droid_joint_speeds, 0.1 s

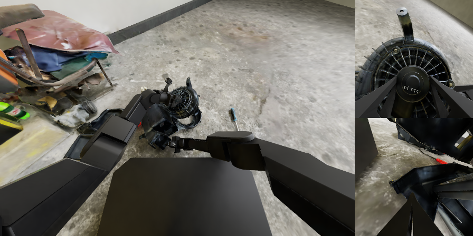R joints -32 3 104 -34 -21 7 -33, 420 97 40, 11 90 -43, 97 -1 24, 0. L joints 30 -11 -26 59 41 -36 -41, 639 24 257, 36 -76 -54, -75 -58 32, 65. Torso joints 328. Base. Camera 218 25 751, 50 0 -87, -1 -100 0

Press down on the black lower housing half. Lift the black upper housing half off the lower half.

[0.00, 0.00, 0.00, 0.00, 0.00, 0.00, 0.00, 1.00, -0.01, -0.05, 0.06, 0.02, 0.14, -0.07, -0.01, 0.77, 0.000, 0.000, 0.000, 0.00]
